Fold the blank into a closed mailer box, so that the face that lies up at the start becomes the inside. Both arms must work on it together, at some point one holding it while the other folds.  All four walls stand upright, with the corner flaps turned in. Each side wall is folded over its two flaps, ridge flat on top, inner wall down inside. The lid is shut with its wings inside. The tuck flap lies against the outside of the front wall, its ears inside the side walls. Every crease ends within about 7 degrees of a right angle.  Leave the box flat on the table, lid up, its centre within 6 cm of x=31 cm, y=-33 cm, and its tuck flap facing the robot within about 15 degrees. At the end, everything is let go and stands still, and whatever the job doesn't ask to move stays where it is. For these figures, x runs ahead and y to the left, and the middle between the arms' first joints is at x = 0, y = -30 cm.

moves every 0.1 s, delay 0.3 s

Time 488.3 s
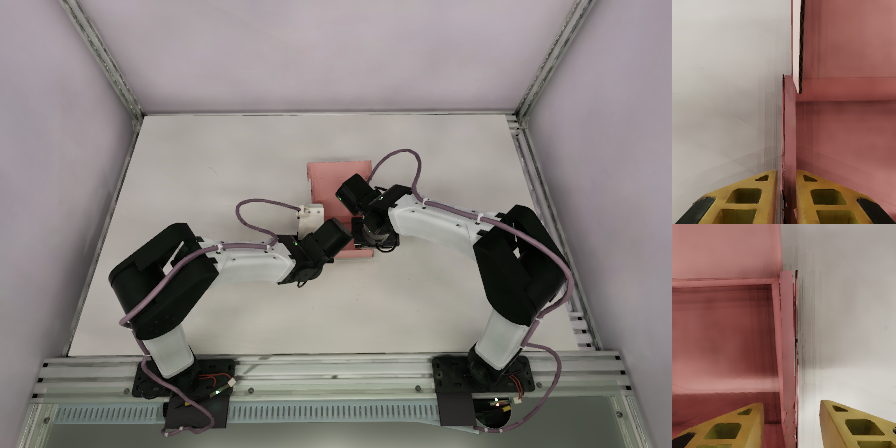C560 R525706348502596529600499498027 L490710352502571570600498499006

R500505500
R499501502
R499499502
R500499501500500500495
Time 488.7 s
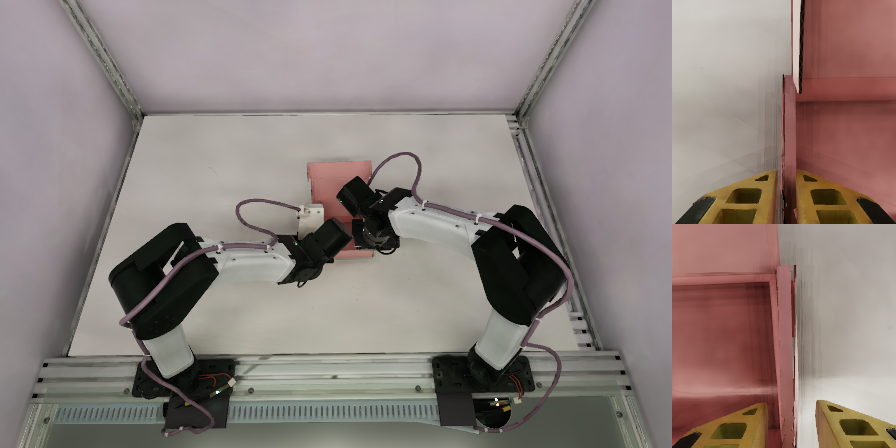C560 R525708347501596530600499498023 L490710352502571570600498499006

R501500500500500499495
R501500499500500499495
hold
hold
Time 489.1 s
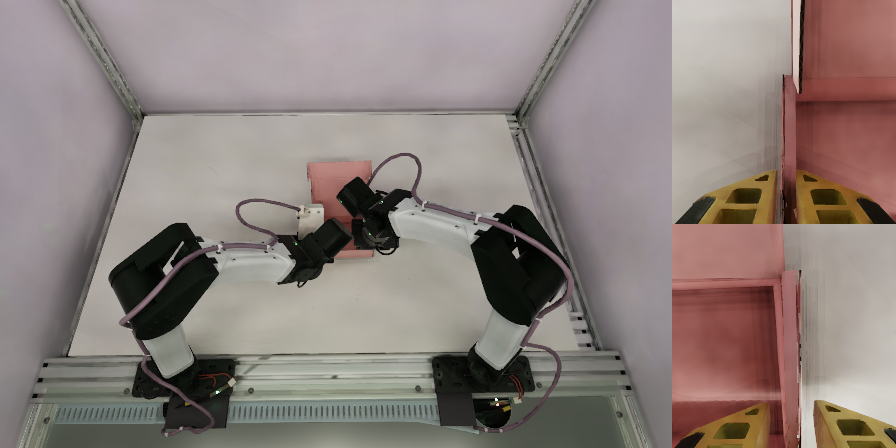C560 R525708348500595531600500498020 L490710352502571570600498499006

hold
hold
hold
R501500499500500499495
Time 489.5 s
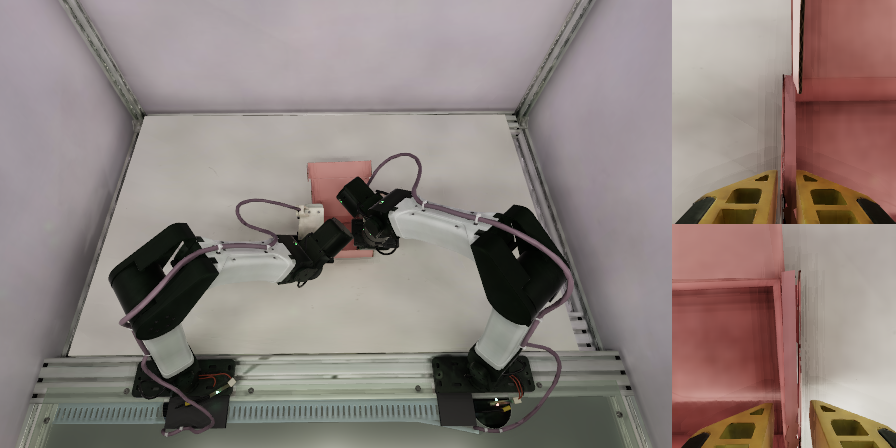C560 R525708348500595531600500498016 L490710352502571570600498499006

R501500500500500499495
R501500500500500499495
hold
hold
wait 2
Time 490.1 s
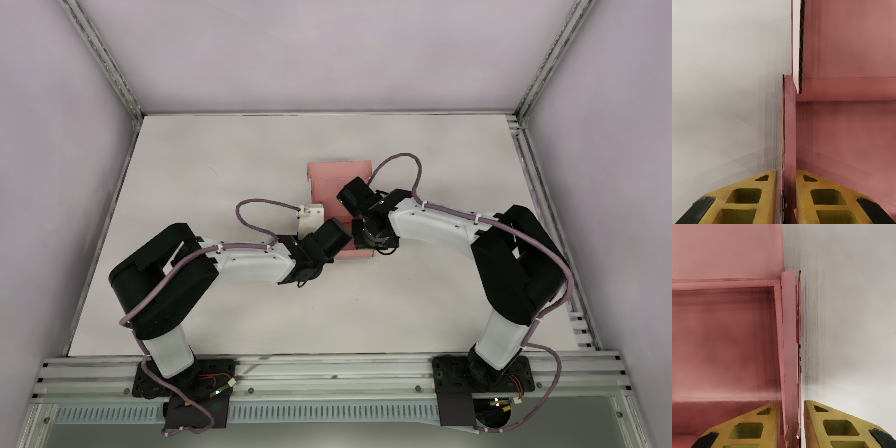C560 R525708348501595531600500498009 L490710352502571570600498499006

hold
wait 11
R500499501500500500495
R500499501500500500495
R499499501500500501495
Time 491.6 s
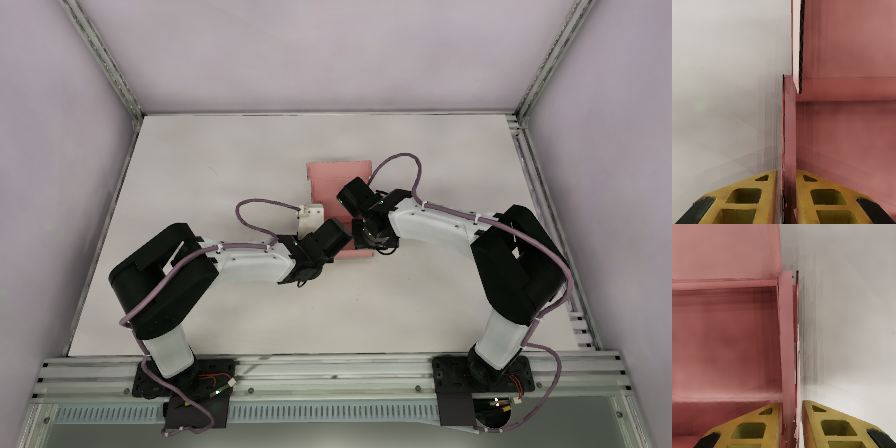C560 R525708348501595531600500498009 L490710352502571570600498499006

R497497500500501502495
R497497500500501502495
R497497500500501502495
R497497500500501502508
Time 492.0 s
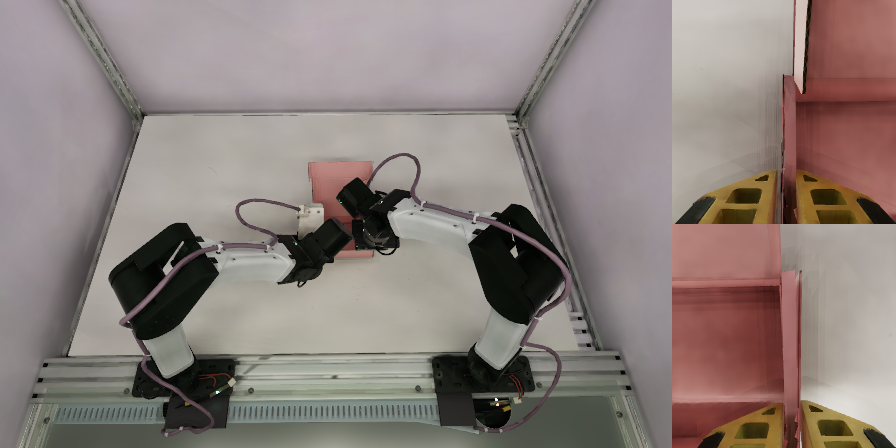C560 R526708348502595531600498499006 L490710352502571570600498499006

R497497500
R497497501
R498497501
R498498500
R498499499
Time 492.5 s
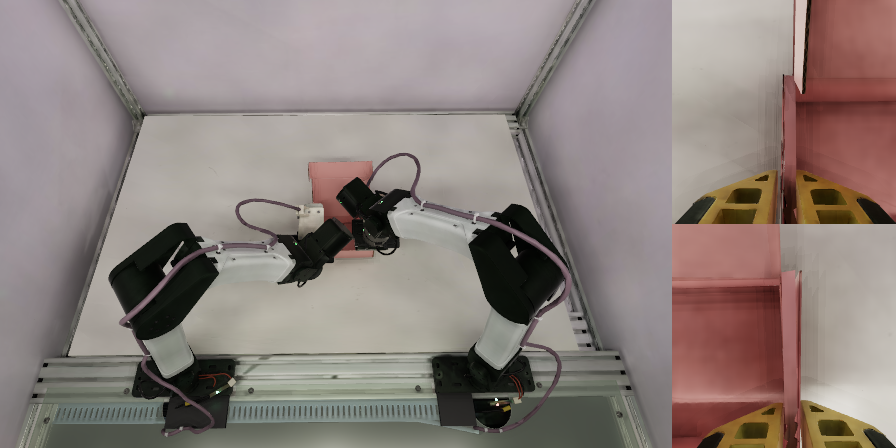C560 R526708348503595531600498499007 L490710352502571570600498499006

R498499499
hold
hold
hold
hold
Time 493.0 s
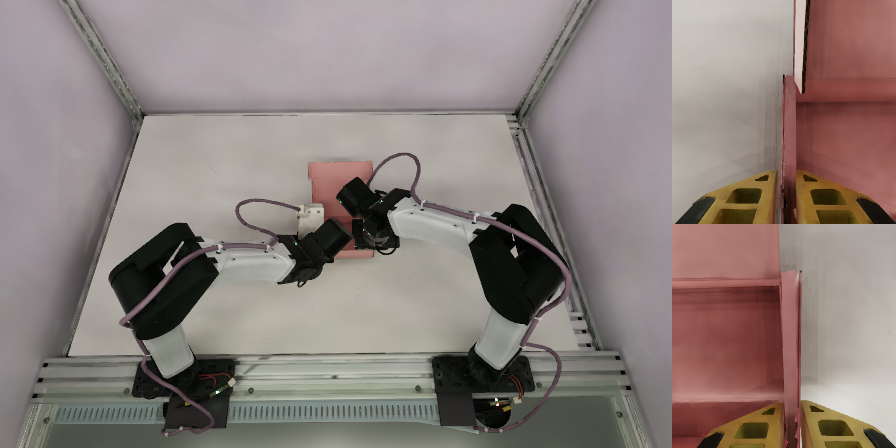C560 R526708348503595530600498498007 L490710352502571570600498499006

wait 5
R499499501501500501516
R500499501501500501516
R500499501501499500510
hold
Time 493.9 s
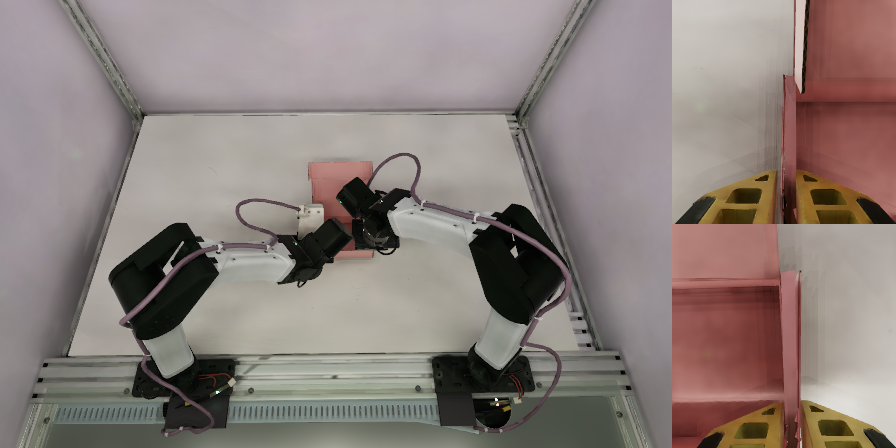C560 R525708348502595530600499497009 L490710352502571570600498499006

hold
hold
R502500500
R502500500
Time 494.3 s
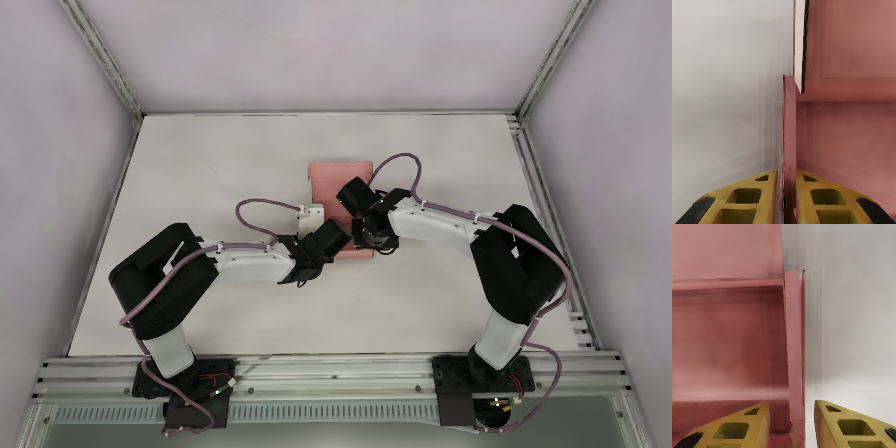C560 R525708348501595530600501497021 L490710352502571570600498499006

R502501500
R502501500
R502501500
R502501500
R502501500
R502501500
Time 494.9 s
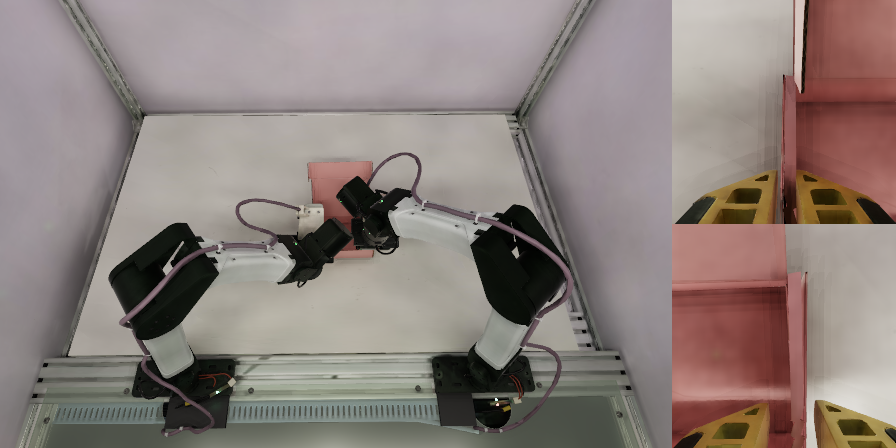C560 R525707348500595530600500498021 L490710352502571570600498499006

R502501500
R502501500
R502501500
R502501500
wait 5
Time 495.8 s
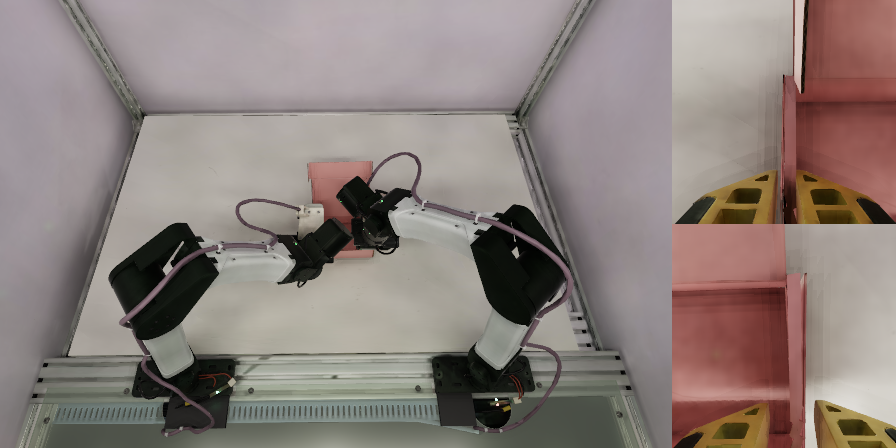C560 R525707348501595531600500498021 L490710352502571570600498499006

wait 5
R500496499
R500491499
R500486499
R500482499
R499477500
R499475501
R503472502502500500500
R509471500504501500500
R509470505509501499500
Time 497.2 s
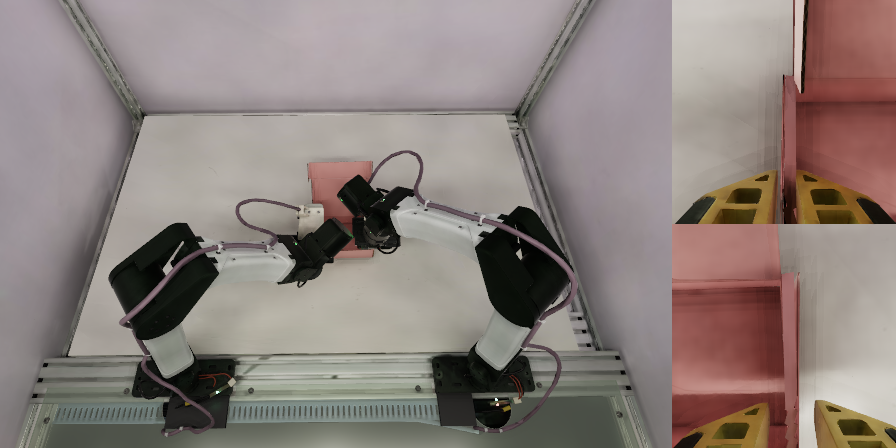C560 R525705348501595531600500498021 L490710352502571570600498499006

R507471511513501498500
R503479516515501496529
R501486520515502495529
R496488523517501496540
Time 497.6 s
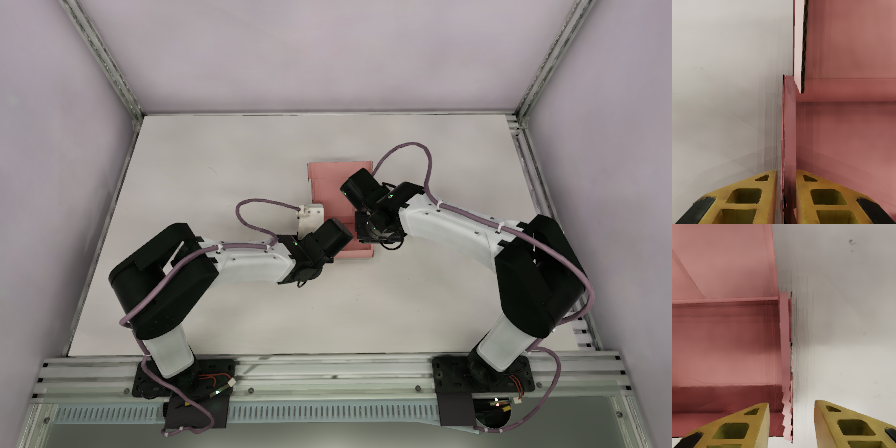C560 R526697349500593537600501497021 L490710352502571570600498499006

R492487527519501497537
R492490521514501498524
R491491521514501499506
R491494520513501499500
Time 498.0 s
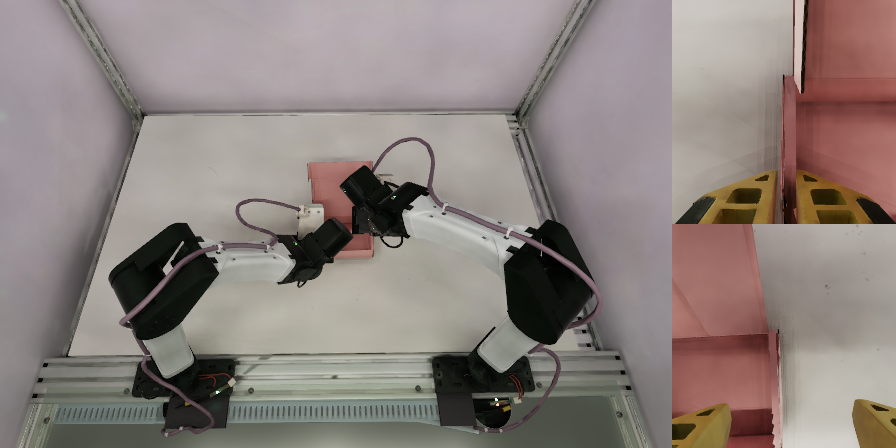C560 R528693354505587549600497496070 L490710352502571570600498499006

R490496520513500499500
R492499515509500499500
R492503514506500499500
R492505513505500499500
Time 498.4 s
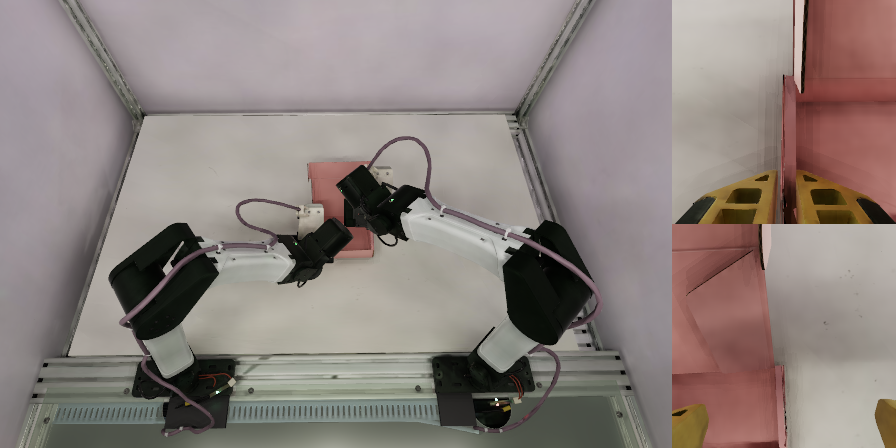C560 R526690360506580560600496494085 L490710352502571570600498499006

R491507513504500499500
R491507514504500499500
R491506514504500499500
R491504513503500499500
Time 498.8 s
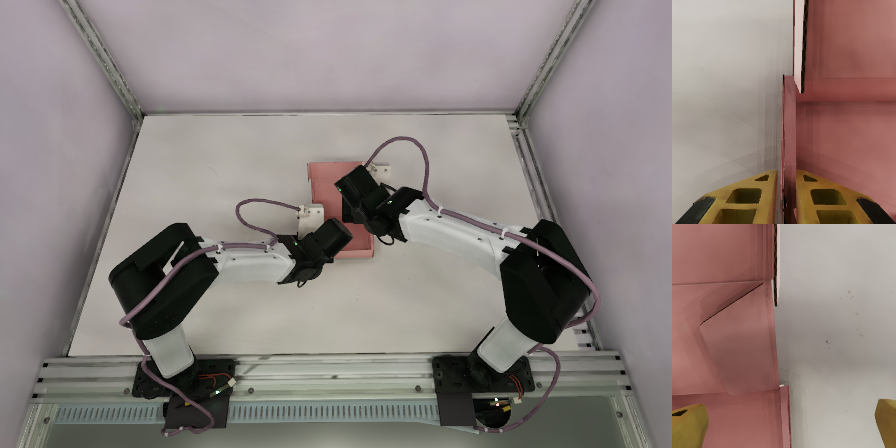C560 R526689363507576565600496494085 L490710352502571570600498499006

R492503511
R492501510
R492499510503500501500
R492499510503500501500
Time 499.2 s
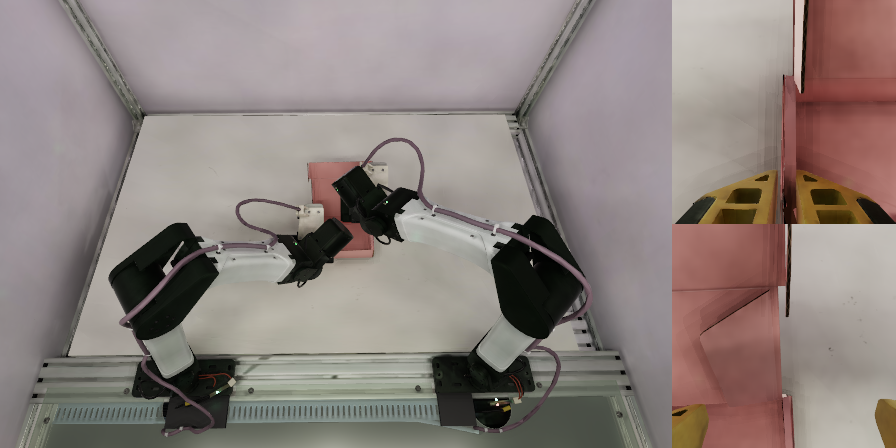C560 R525690364508575566600495494085 L490710352502571570600498499006

R492499509503500501500
R492500509
R493499508
R494497506
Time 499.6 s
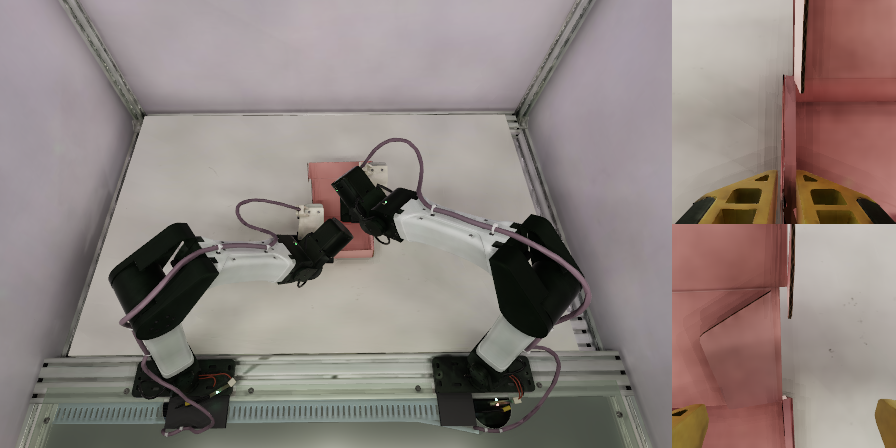C560 R525691365508574567600494494085 L490710352502571570600498499006

R496495504
R498497502
hold
hold
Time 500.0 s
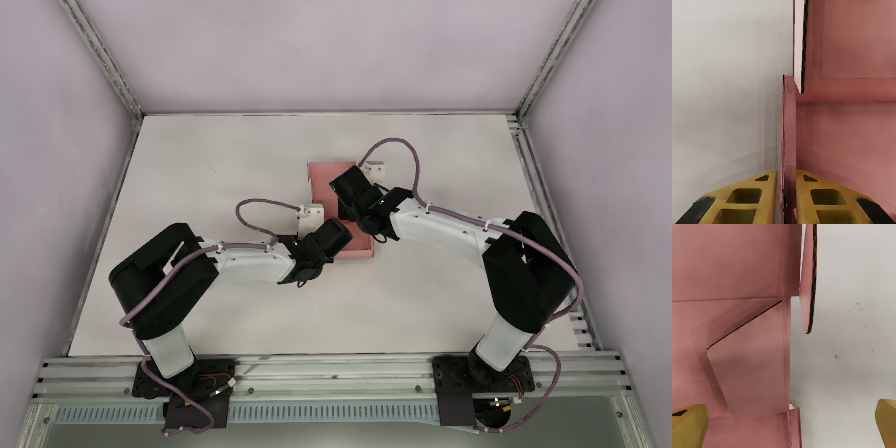C560 R523691367508573568600495494085 L490710352502571570600498499006

hold
R500502501
R500503504
R500505506
R501505508
R501505508
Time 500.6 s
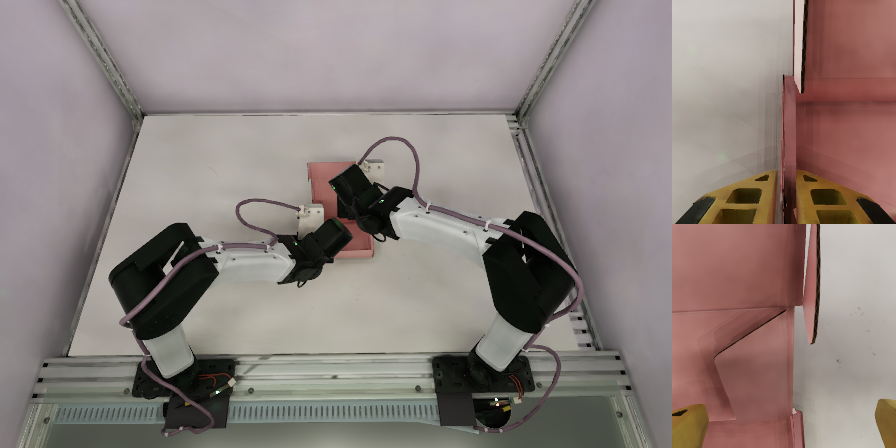C560 R523691367508573568600495494085 L490710352502571570600498499006

R502505509
R502503507
R502503505
R502501503
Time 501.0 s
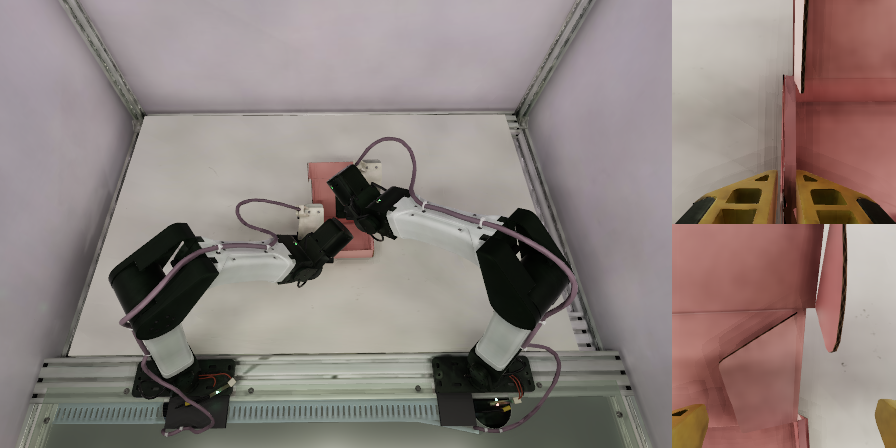C560 R522692369508572568600494495085 L490710352502571570600498499006

R501501503
R502501502499501501493
R502501502499501502493
R502501499499501501489
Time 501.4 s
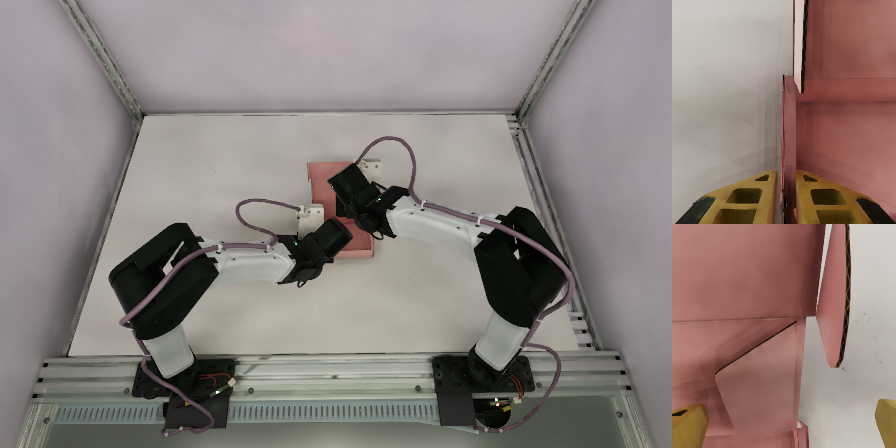C560 R522692369508572569600494495085 L490710352502571570600498499006

R501501497499500501493
R499499494499500501490
R499498492498500501494
R499497491498500501490
